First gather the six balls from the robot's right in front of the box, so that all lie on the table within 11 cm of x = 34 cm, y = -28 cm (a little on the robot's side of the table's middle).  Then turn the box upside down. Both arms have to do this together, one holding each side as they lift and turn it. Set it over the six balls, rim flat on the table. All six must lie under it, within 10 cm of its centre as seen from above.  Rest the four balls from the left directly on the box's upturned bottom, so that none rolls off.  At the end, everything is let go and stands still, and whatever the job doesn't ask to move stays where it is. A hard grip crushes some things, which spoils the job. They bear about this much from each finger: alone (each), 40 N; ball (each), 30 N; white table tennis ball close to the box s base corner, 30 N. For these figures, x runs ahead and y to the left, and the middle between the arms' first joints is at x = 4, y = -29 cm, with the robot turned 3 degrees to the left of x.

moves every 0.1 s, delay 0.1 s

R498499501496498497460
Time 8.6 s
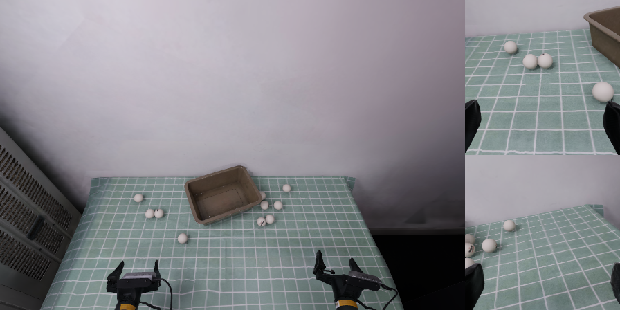C547 R585700315518524596597511479100 L424703312493534594600509504100

R495497503493496493460
R492494507487491487470
R488490510483487482489
R483490516479482477500
R481491520476478472500
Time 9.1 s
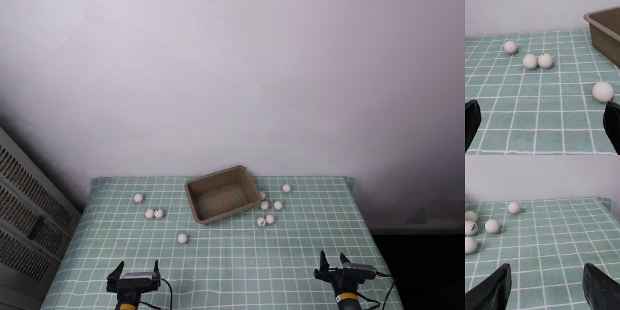C547 R581699318510540591599492493055 L424703312493534594600509504100

R478494525476474470500
R476497528476472470500
R472502531477469472500
R468506532478467474500
R464511533479465476500
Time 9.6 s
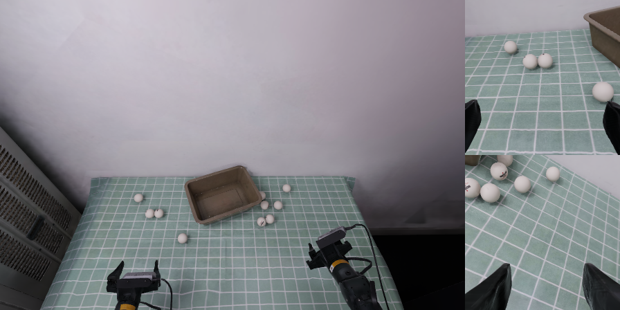C547 R571698329498568573581459541055 L424703312493534594600509504100

R462516533480464477500
R458522533480463479500
R455527532481462480500
R451534531481461481500
R449538531482460483500
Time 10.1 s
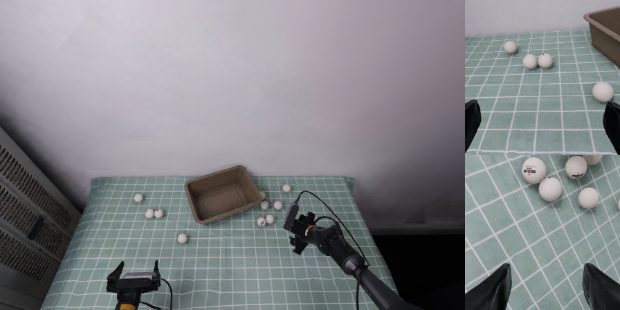C547 R554709343491589545533460586055 L424703312493534594600509504100

R450538539485467487500
R451536548489473491500
R463530544494485495500
R475526536497493498500
R488516520
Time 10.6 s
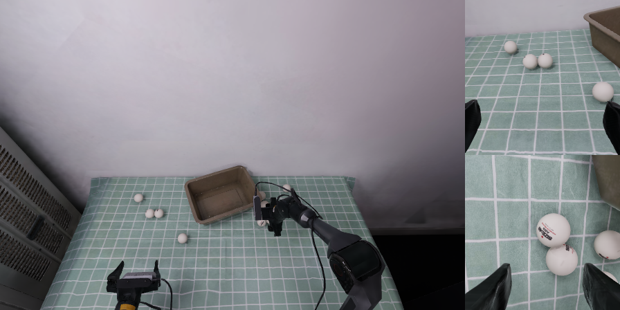C547 R537725360490596527496472596055 L424703312493534594600509504100

R495506509
R497500504
R497497503
R498498502
R498498502
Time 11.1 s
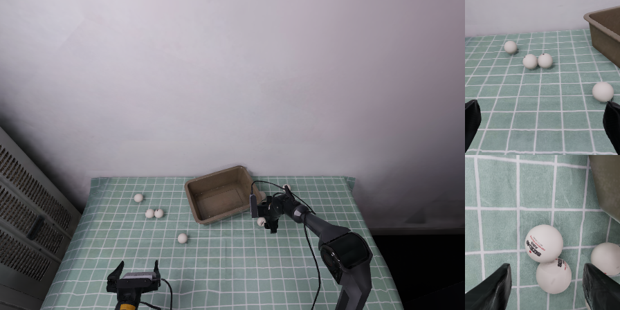C547 R536727363491596527496473596055 L424703312493534594600509504100

R498499501
hold
hold
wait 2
R496510501
R491520502
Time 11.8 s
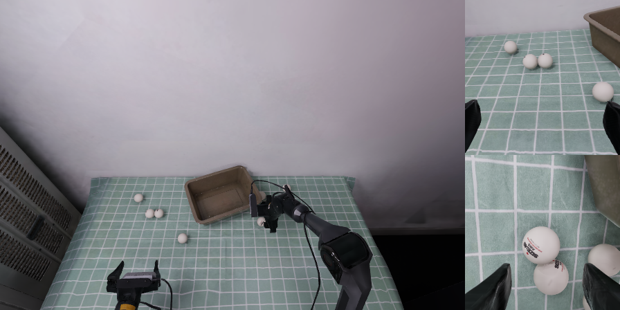C547 R536727363490596526496473596055 L424703312493534594600509504100

R491528505
R493531507
R497525506
R499518504
R500510502
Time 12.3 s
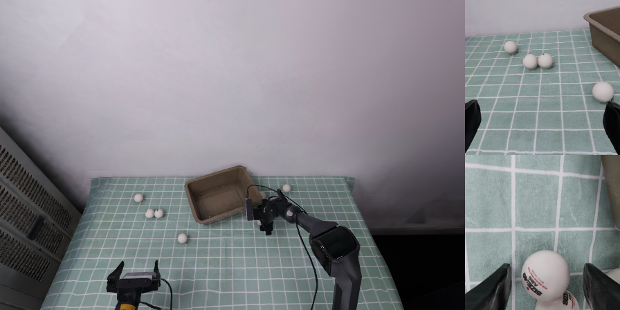C547 R533737365490596526495474596055 L424703312493534594600509504100

R501506500
R501504500
R501503499
R502502499501500500494
R502502499501500500494
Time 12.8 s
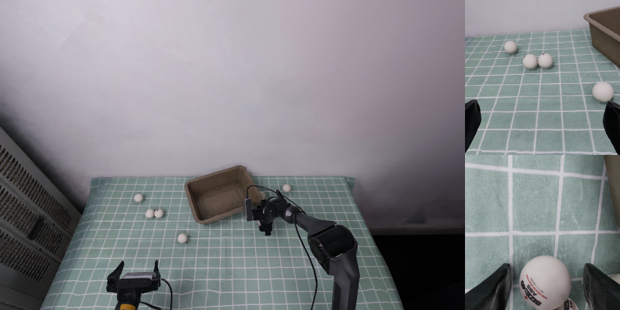C547 R533739365490596526495473596052 L424703312493534594600509504100

R501501499500500500488
R501499500500500500488
R501499500500500500490
R501499500500500500494
R500499500500500500495
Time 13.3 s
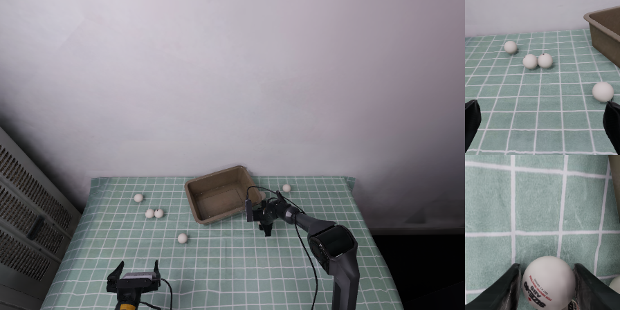C547 R533739364490596526495473596039 L424703312493534594600509504100

R497491497500500500495
R494483493500500500507
R479478485
R465477478499500501500
R447482471497501503500
R436485468496502506500
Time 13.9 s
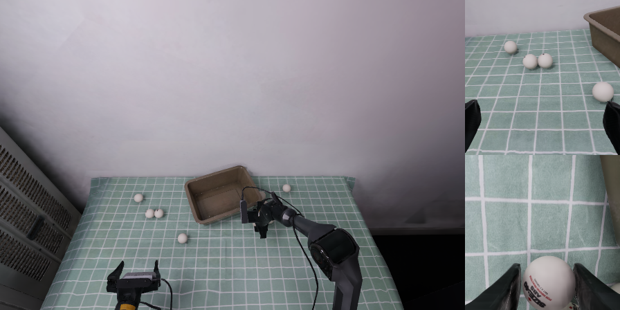C547 R522733358488596525496474597039 L424703312493534594600509504100

R429491467495503507500
R427496467494503508500
R435506470494503506500
R443512473494503505500
R459517482496503503500
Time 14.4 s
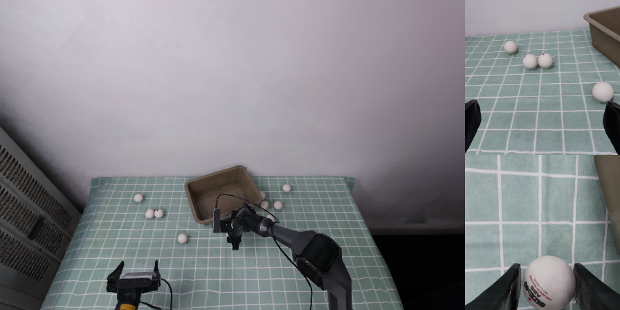C547 R494733345480596521499479598039 L424703312493534594600509504100

R471519489497503502500
R483516496
R489511501
R493505503
R495503503
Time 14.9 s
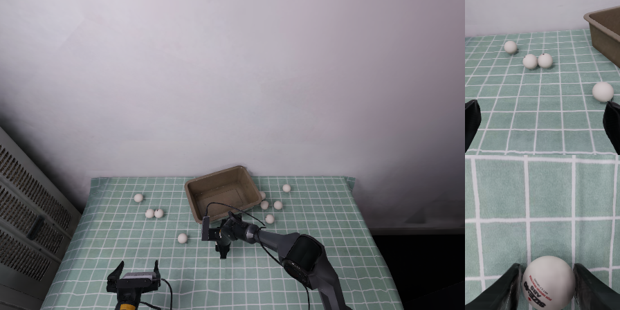C547 R488739342480596519502481598039 L424703312493534594600509504100

R497502503
R497502502
R497502502500500500517
R497501502501500500517
R498500502501500500509
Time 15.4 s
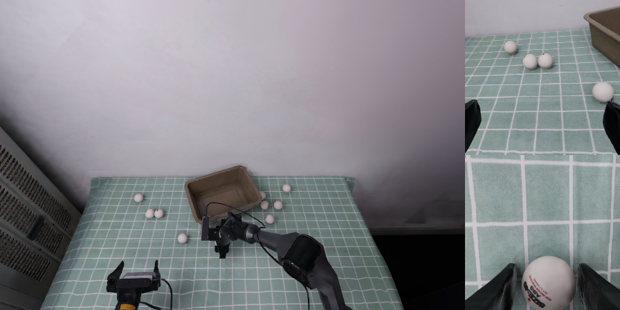C547 R487740342480596518502482598055 L424703312493534594600509504100

R498498502
R498497501
R499498501
hold
hold
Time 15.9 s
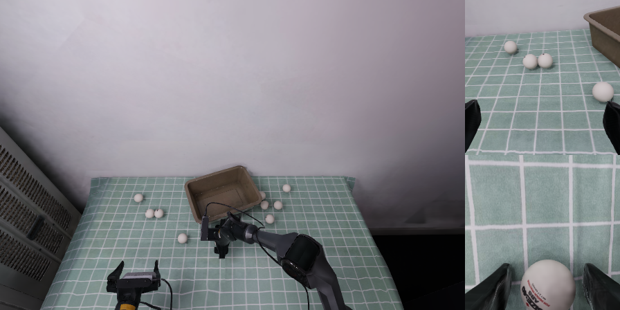C547 R487740342480596519502481598055 L424703312493534594600509504100

hold
R506487496
R512474492
R530465495500501499500
R545464498499503498500
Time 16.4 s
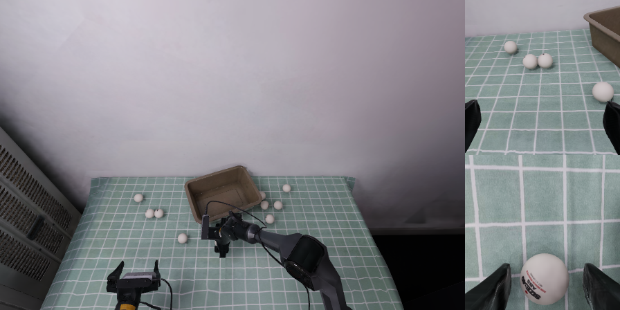C547 R488733342478595521503479598055 L424703312493534594600509504100

R565474511499505496500
R578483522499508495500
R583492530500510494500
R583498532500510494500
R581502533500509494500
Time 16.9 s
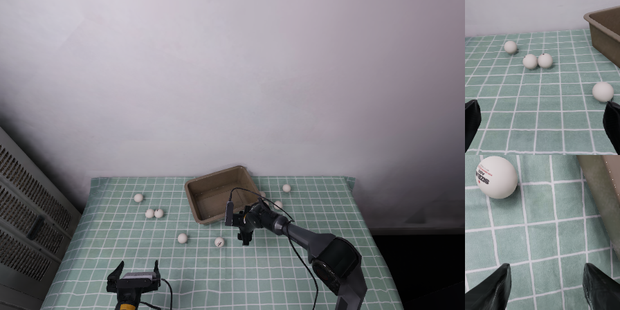C547 R516724353484595526513476596055 L424703312493534594600509504100

R581503534500509495500
R568505529500507496500
R555506523499504497500
R531505511
R514505504
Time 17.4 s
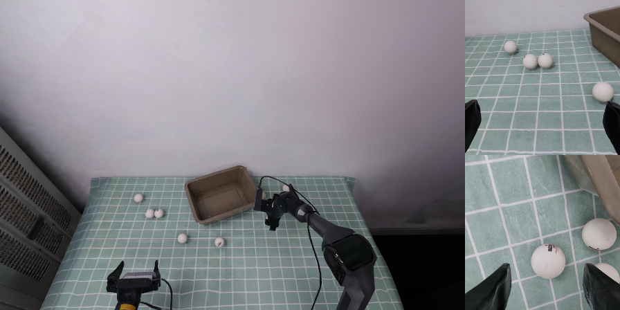C547 R542725365492595529519473594055 L424703312493534594600509504100

R504503499
R502503498
R502503498
R502503498
R502503498
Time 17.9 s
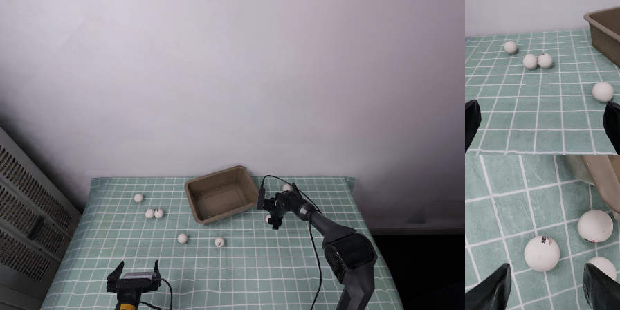C547 R542725366492596528519474595055 L424703312493534594600509504100

R501502498
R501501498
R501501498
hold
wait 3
R500512502
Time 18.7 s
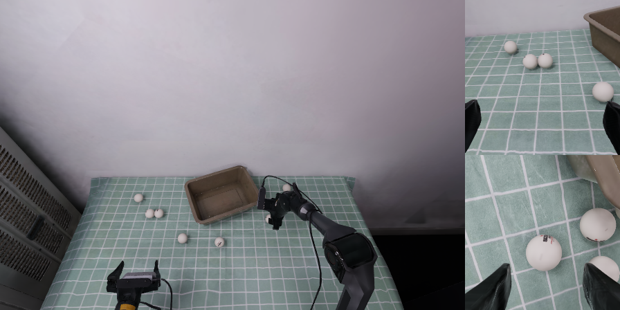C547 R543725365492596527520475595055 L424703312493534594600509504100

R501523505
R500532508
R499535508
R498527507
R498518505
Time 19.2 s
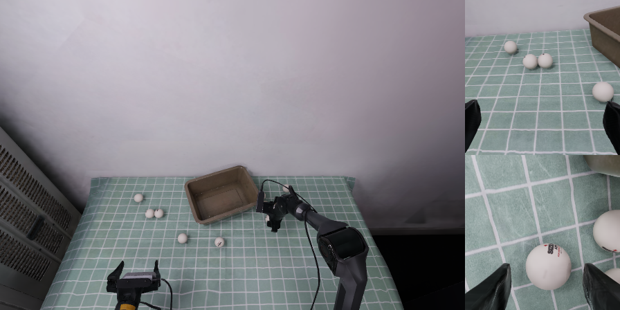C547 R543737367492596525519476595055 L424703312493534594600509504100

R499509504
R499505503
R499503502502500501496
R500501501
R500501501501501500488
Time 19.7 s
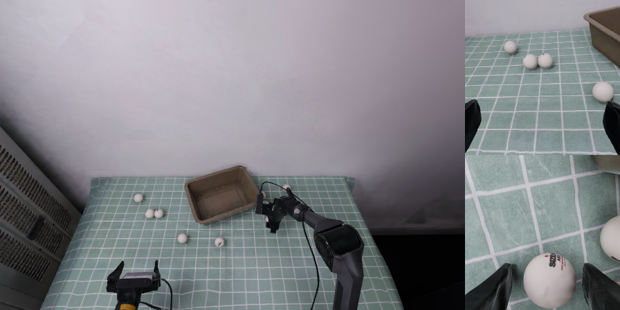C547 R543739367492596526519476595052 L424703312493534594600509504100

R500500501501501500488
R500500501501500500489
R499500501501500500494
hold
hold
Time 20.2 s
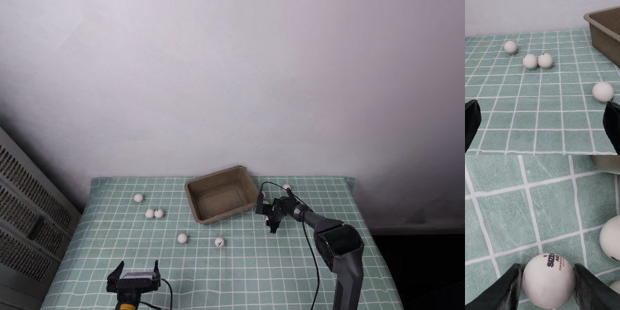C547 R543739368492596527520475595039 L424703312493534594600509504100

hold
R500500500500500500506
R496492495
R493485491
R480480480499501500500
R468478471498502501500
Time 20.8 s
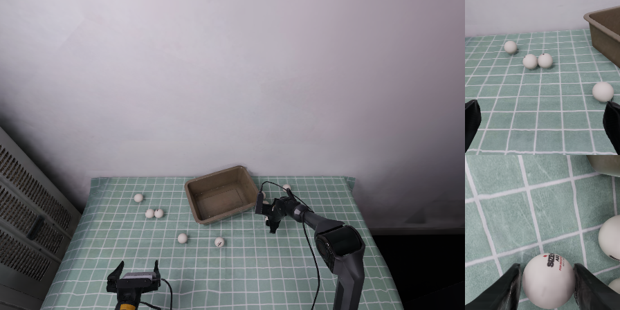C547 R540736366492596528521475594039 L424703312493534594600509504100

R453482459494507502500
R444487452492512503500
R438492448489517504500
R437494448488520505500
R436495451488520505500
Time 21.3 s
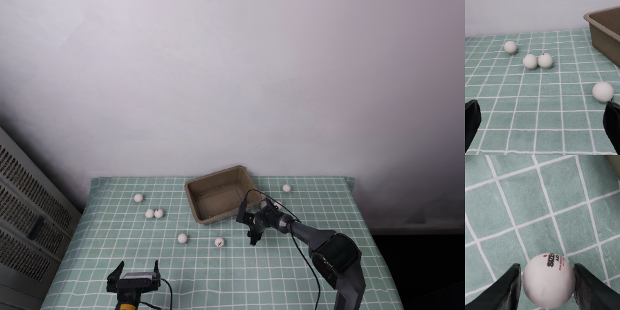C547 R517732347491598519537485592039 L424703312493534594600509504100

R435500452488520505500
R441507456489517504500
R448511460491514504500
R462514471494509502500
R473515480496506501500
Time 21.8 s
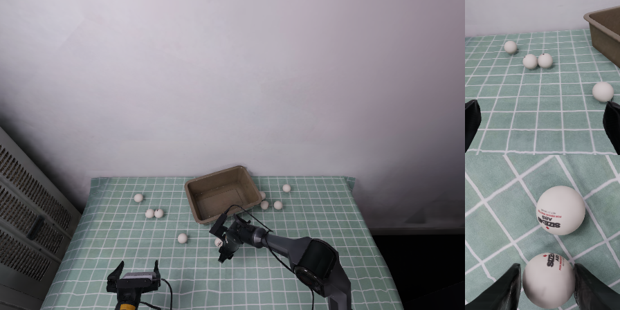C547 R494735330490599510556497583039 L424703312493534594600509504100

R484513490498503501500
R489509496
R492504500
R494503500
R495503500
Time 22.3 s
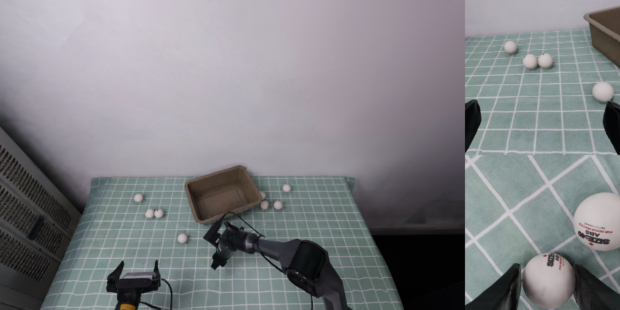C547 R491739328490599509558498582039 L424703312493534594600509504100

R496502500
R496502499499500501517
R496502499499500501517
R497500500500500501509
R497497500
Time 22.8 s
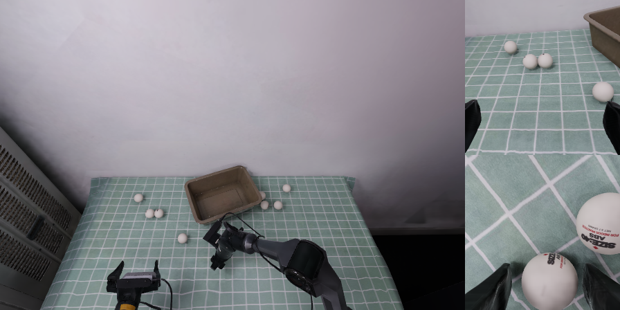C547 R491740328491599509558499581055 L424703312493534594600509504100

R497496501
R498496500
R499497500
R500497500
R500498500
R500498500
R500498500
hold
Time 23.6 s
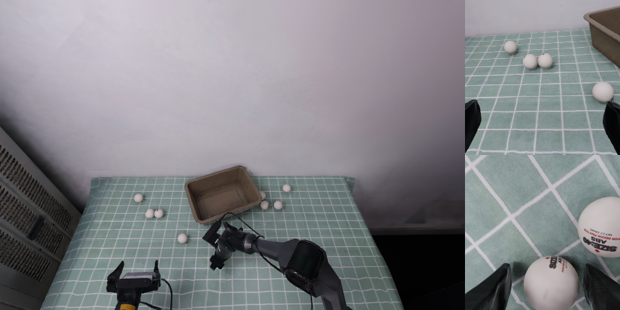C547 R490740328490599509558499582055 L424703312493534594600509504100

hold
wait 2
R502486499
R503472498
R514463506
R526463514499501498500
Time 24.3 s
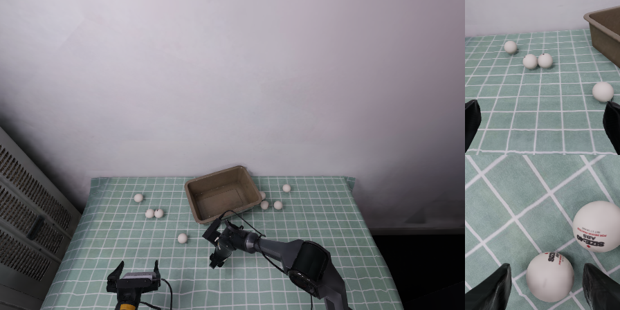C547 R490732328488599510558499582055 L424703312493534594600509504100

R545474531500501496500
R559485546500502495500
R567493554501502495500
R569497555501502495500
R569499554501502495500
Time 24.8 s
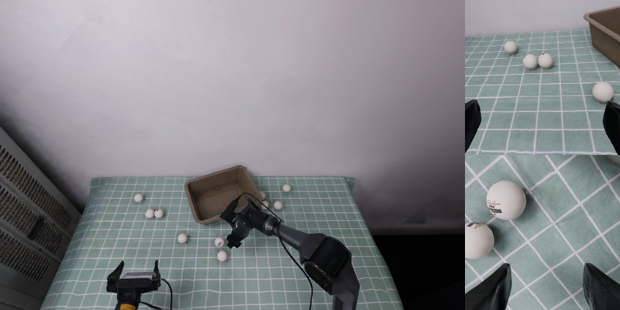C547 R511724346492599512560495580055 L424703312493534594600509504100

R568499554501502496500
R567501554500502496500
R567505553499502495500
R567507552499502495500
R568507551499501496500
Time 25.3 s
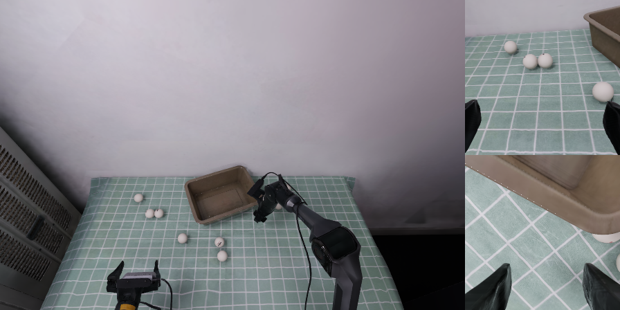C547 R538723370496599516563490577055 L424703312493534594600509504100

R558508543499501497500
R548509534498500497500
R528509517497500498500
R513508505497499499500
R505507498497500500500
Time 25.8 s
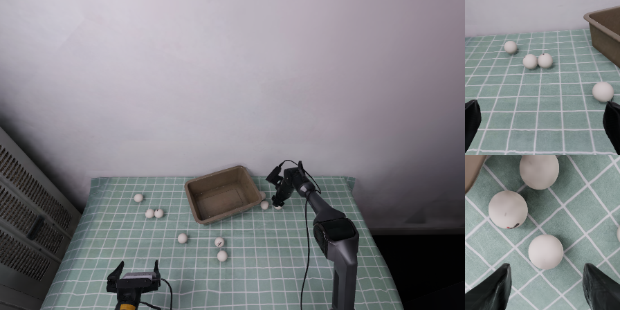C547 R554724384499599517564487576055 L424703312493534594600509504100

R503506497497500500500
R504506497497500500500
R504506498497500499500
R504504498
R503503499
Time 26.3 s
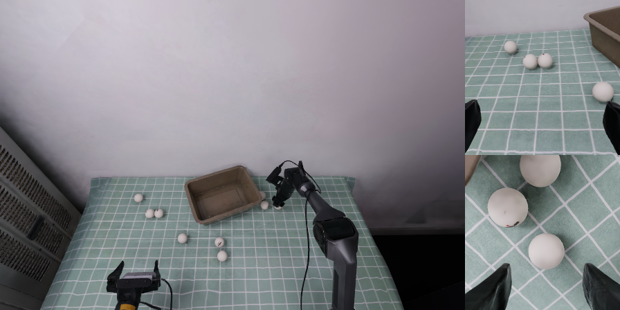C547 R554725383499599515564489576055 L424703312493534594600509504100

R502501500
hold
hold
hold
hold
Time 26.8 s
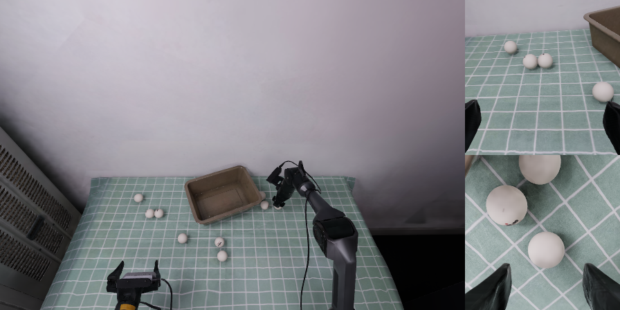C547 R555725384499599515564489576055 L424703312493534594600509504100

R500512502
R499523503
R499532504
R499537505
R499530504
R499521503
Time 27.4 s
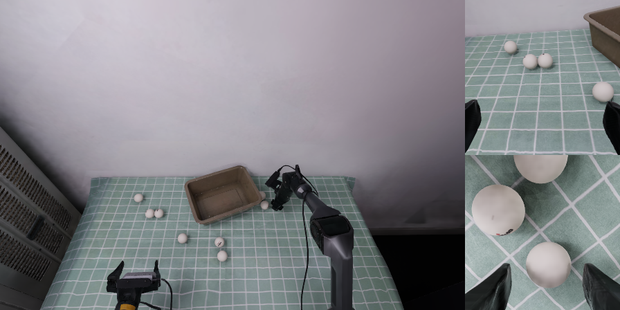C547 R555736384499599513564490576055 L424703312493534594600509504100

R500511502
R500505502
R500503501
R500504501
R500504501501500500496
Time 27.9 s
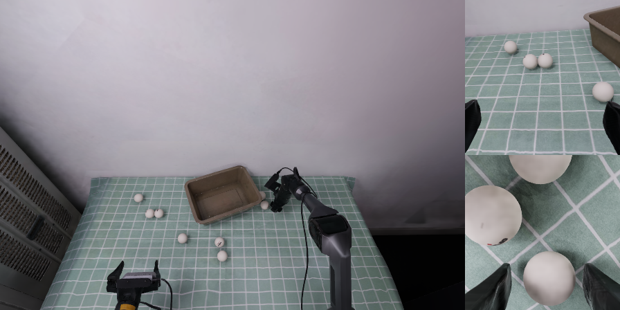C547 R555738385499599514564490576055 L424703312493534594600509504100

R500503501
R500502500500500500488
R500500500500500500488
R500500500500500500489
R500500500500500500494
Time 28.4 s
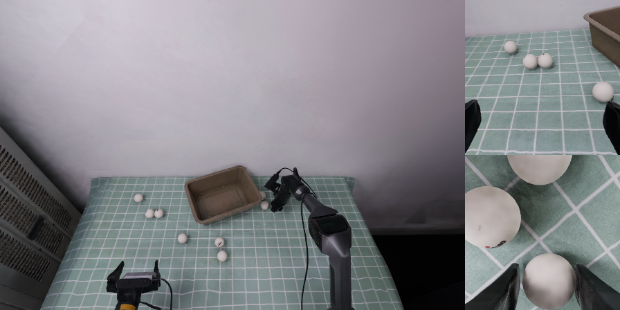C547 R555739385499599514564490576039 L424703312493534594600509504100

hold
hold
R499493493500500500495
R499486486500500500507
R485481475500499501500
R471476468
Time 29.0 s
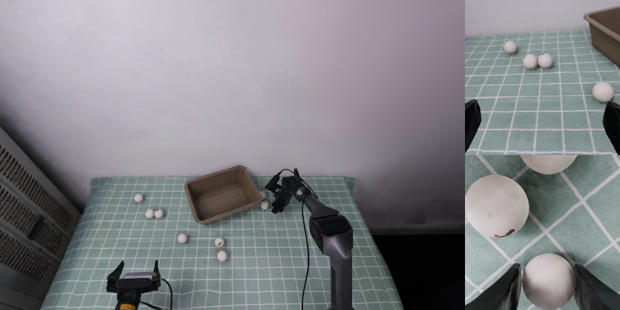C547 R555737381499599513564491576039 L424703312493534594600509504100

R450479461501495502500
R436483456501492502500
R429489454501490502500
R427492455500489502500
R427496456500489503500
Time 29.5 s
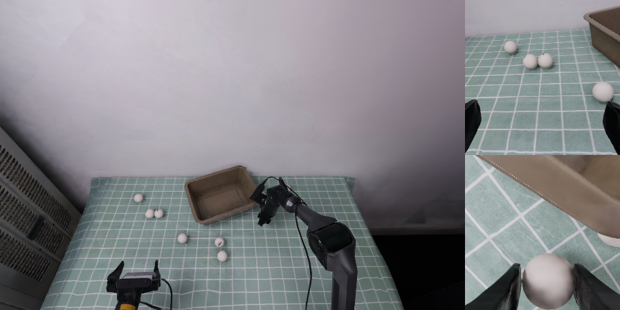C547 R531732363496599511555493583039 L424703312493534594600509504100

R428499457501489503500
R436504461501492503500
R442507466501494503500
R458512476500496502500
R470517483
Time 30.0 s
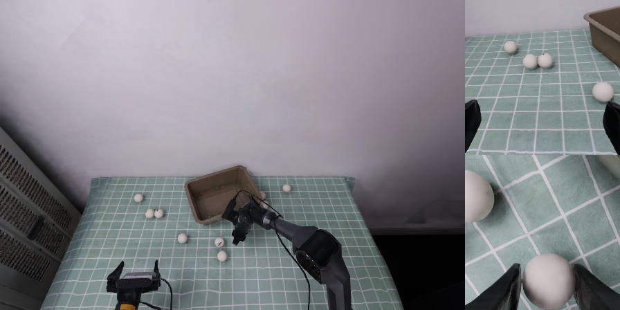C547 R505735347491599510544495590039 L424703312493534594600509504100

R483515492
R489511497
R494506500
R496503500
R497503499
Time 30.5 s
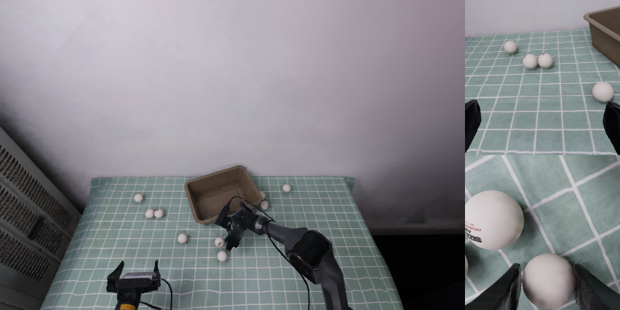C547 R502739345491599510545495589039 L424703312493534594600509504100

R497503499
R497503499501500499517
R497502499501500499517
R498501499500500499509
R498498500
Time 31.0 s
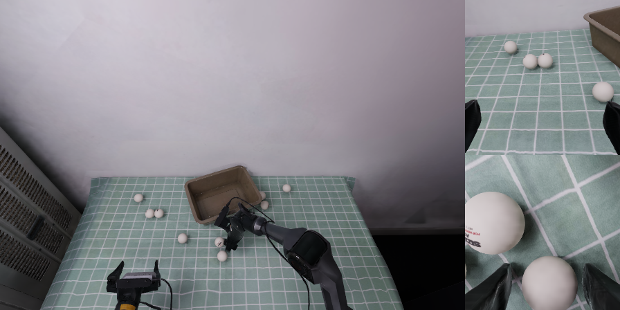C547 R502740345492599511545494589055 L424703312493534594600509504100

R499497500
R499497500
R499497500
R500498500
hold
hold
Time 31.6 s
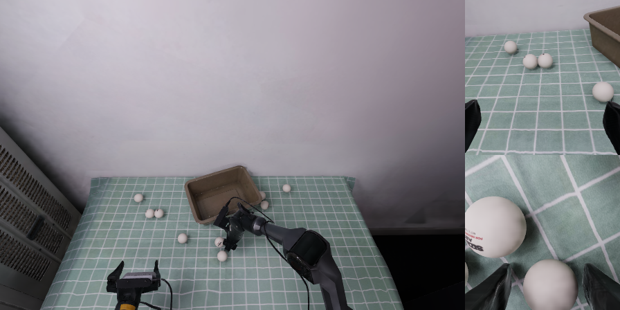C547 R501740345491599511545494589055 L424703312493534594600509504100

hold
hold
hold
hold
R507488496
R514478491
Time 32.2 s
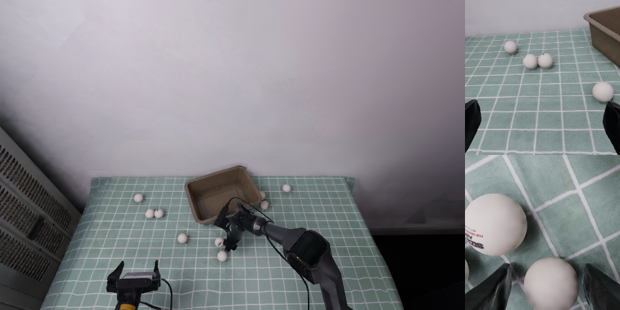C547 R501739345492599511545494589055 L424703312493534594600509504100

R528469496502501502500
R540466502503503504500
R552472523506507507500
R556478540509510511500
R554487555513512515500
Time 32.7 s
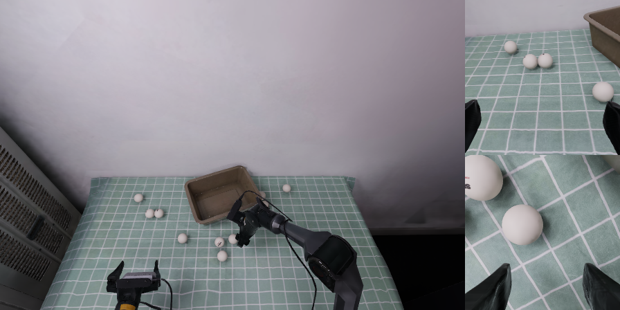C547 R517726349487598517550492586055 L424703312493534594600509504100

R550493562515513517500
R548497565515513516500
R548498567515513515500
R540502557511510512500
R532504549509507509500
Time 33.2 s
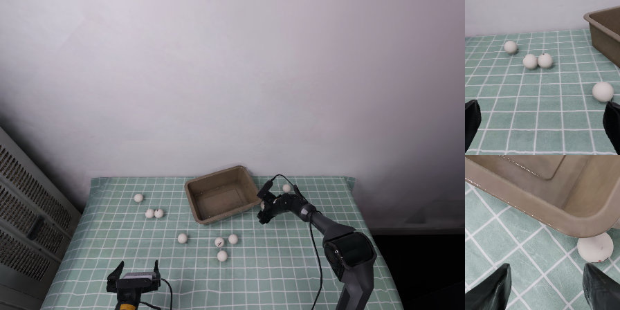C547 R537725374471588537566491574055 L424703312493534594600509504100

R518502531506504505500
R509501517504503502500
R504500508502502501500
R503500506
R503500505
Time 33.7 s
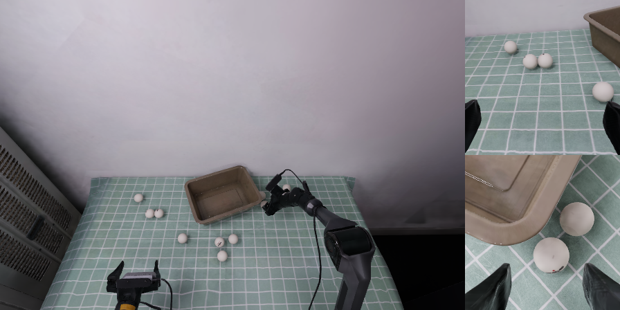C547 R541726381469586541568490573055 L424703312493534594600509504100

R503501505
R503501504
R503500503
R502500502
hold
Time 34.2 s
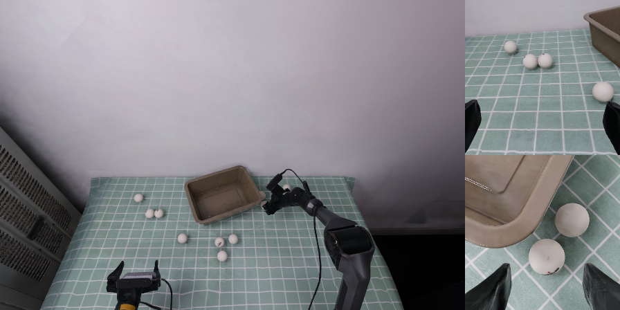C547 R542726382469585542570490571055 L424703312493534594600509504100

hold
hold
R497510503
R495521507
R492529510
R490531510
